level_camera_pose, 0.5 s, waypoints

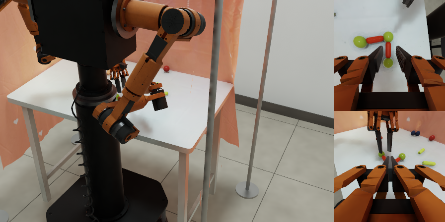R -156 953 1607, -35 53 77, 91 0 41, 0. L -211 986 1685, 17 91 -37, -59 -21 -78, 30. Camera 1056, 0 55 84, 100 0 0
R461738652465553577591500541000 L447746671517591463441479422030

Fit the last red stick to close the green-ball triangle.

R461738652465553577591499541000 L447743671517591463442479422032
